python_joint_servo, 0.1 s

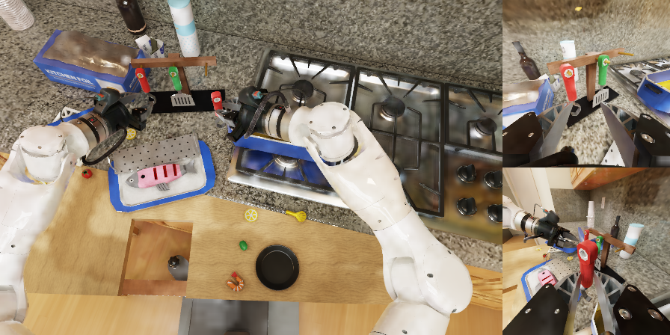R joints -16 -51 28 -82 63 36 29, 595 38 216, 43 81 -40, 88 -47 -1, 20. L joints 42 -31 -53 -86 -58 38 -16, 657 262 151, 80 -40 -45, -47 -88 -4, 47. Camera 174 -56 849, 40 2 -92, 5 -100 0
right.servo_j([-0.278, -0.892, 0.489, -1.428, 1.091, 0.622, 0.514])
right.gripper.move(0.020)
left.servo_j([0.726, -0.540, -0.924, -1.499, -1.004, 0.664, -0.287])
left.gripper.move(0.047)

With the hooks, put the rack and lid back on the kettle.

right.gripper.move(0.007)
left.servo_j([0.460, -0.603, -0.767, -1.193, -0.802, 0.712, -0.668])
left.gripper.move(0.048)
